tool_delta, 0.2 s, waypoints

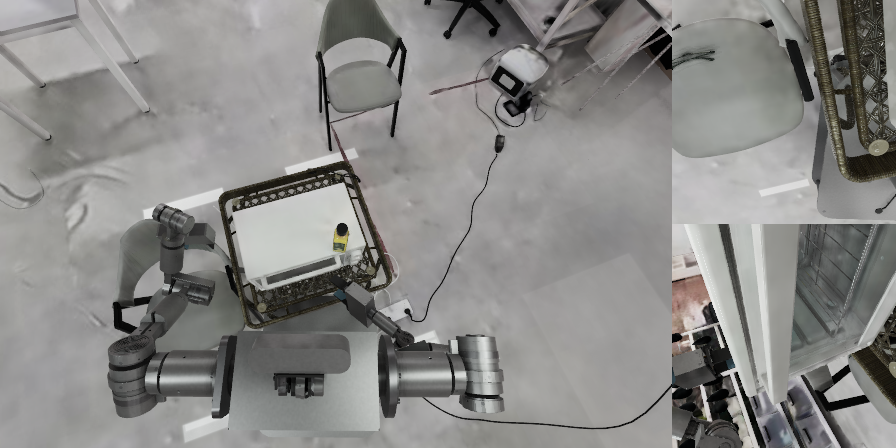R 24 1125 185, -71 36 61, 15 91 -38, 82. L -461 1118 331, -1 100 -2, 100 1 2, 82. Camera 1412, 2 94 34, 100 -2 0

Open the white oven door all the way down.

R497504502499499504500 L500500500500500500500
